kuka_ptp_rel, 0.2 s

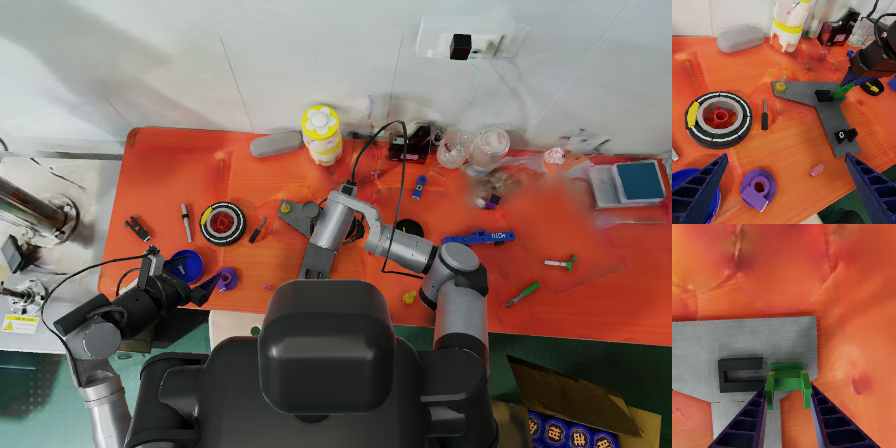R joints -59 -24 56 -88 -38 91 -8, 407 -60 65, 30 -9 -95, -27 -96 0, 36. L joints 27 25 35 -130 90 71 127, 280 275 205, 67 -56 -49, -48 -83 29, 103. Camera 41 -34 1244, 31 0 -95, -1 -100 0

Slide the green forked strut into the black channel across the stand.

R: PTP_REL {A1 -0.08, A2 0.51, A3 0.20, A4 0.54, A5 0.58, A6 -0.39, A7 0.21}
R: GRIP(0.0)
